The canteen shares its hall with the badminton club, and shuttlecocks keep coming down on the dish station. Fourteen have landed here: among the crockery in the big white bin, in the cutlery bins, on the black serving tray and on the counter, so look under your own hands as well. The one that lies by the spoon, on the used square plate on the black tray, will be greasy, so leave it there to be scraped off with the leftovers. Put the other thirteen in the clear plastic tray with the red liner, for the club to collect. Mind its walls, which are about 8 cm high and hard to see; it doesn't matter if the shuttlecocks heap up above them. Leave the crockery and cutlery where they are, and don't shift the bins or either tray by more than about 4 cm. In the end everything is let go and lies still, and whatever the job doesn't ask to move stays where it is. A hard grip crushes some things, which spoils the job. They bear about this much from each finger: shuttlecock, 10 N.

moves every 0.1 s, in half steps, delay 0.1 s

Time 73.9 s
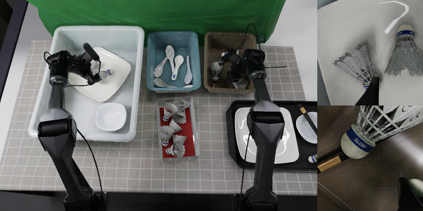C567 R570751387489598516579499562019 L420729385521592532564512424078

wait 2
R500500500500500500506 L502524502503506505500
R500500500500500500506 L501548506507510509500
R500500500 L503568510506510511500
L506574513506510511500
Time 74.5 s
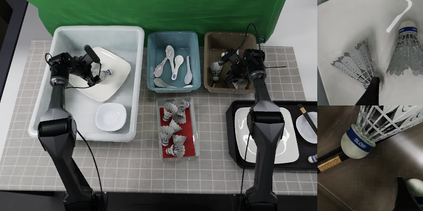C567 R570751387489598516579499562024 L420735386520592533561515422078

R500500500500500500493 L508564511501508506500
R500500500500500500493 L511554510497506504500
R502498500500500500495 L509534505
L507516505
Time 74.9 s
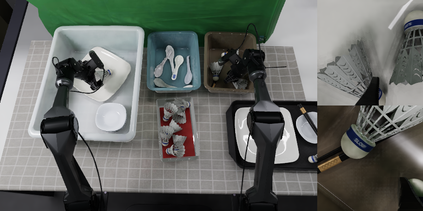C567 R570751387489598516579499562018 L420744386519593531558515420078

L507502505
L505498505
L505498505504502501481
L507498505504502501481
